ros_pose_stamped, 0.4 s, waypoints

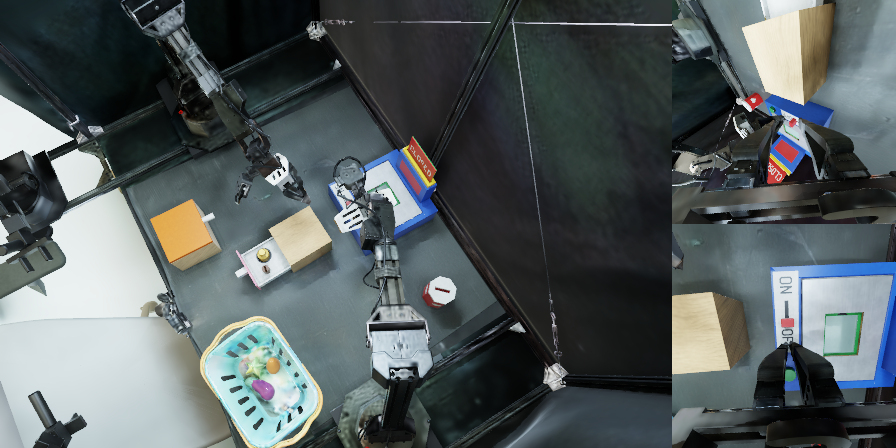R 205 -9 90, 0 34 -94, 100 -2 -1, 0. L 106 77 146, 23 -69 -69, 12 72 -68, 35. Camera -33 -301 1193, 15 26 -95, 86 -50 0
right_pose: {position: {x: 0.2046, y: -0.0089, z: 0.0899}, orientation: {x: -0.705, y: -0.688, z: -0.121, w: 0.124}}
right_gripper: {position: 0.0000}
left_pose: {position: {x: 0.1061, y: 0.0772, z: 0.1464}, orientation: {x: 0.014, y: 0.919, z: -0.373, w: 0.128}}
left_gripper: {position: 0.0351}

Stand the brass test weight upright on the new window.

right_pose: {position: {x: 0.2045, y: -0.0082, z: 0.0905}, orientation: {x: -0.704, y: -0.688, z: -0.122, w: 0.125}}
left_pose: {position: {x: 0.0448, y: 0.0563, z: 0.1429}, orientation: {x: 0.010, y: 0.958, z: -0.261, w: 0.119}}
left_gripper: {position: 0.0361}
